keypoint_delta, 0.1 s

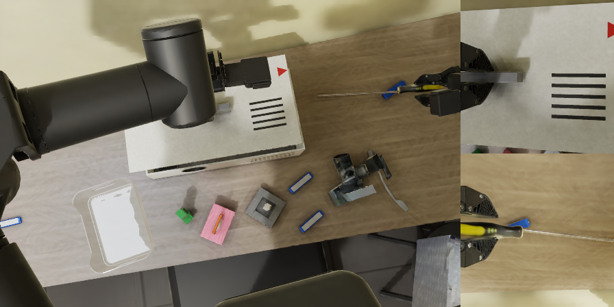R 451 903 312, -26 91 32, -18 -37 91, 27. L -50 805 227, 5 100 1, 16 0 -99, 14. Camera 990, 0 99 17, 100 0 0

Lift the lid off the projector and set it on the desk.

R515493483506495518519517470 L466494497499500515503500487
